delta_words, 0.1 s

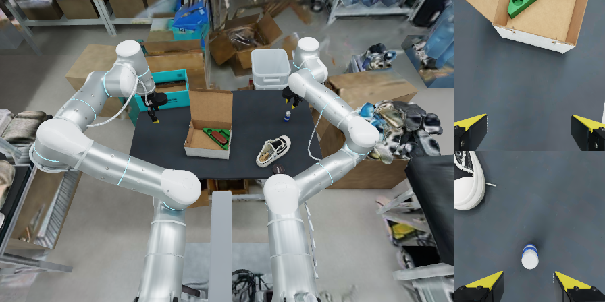R 374 1104 1028, 0 100 1, -49 -1 87, 49. L -409 996 857, 0 100 0, 12 0 -99, 85. Camera 1266, -2 85 53, 100 2 0

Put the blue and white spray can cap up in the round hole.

R left 1 down 17 near 2 tipaway 0 close 1 L tipaway 0 open 1
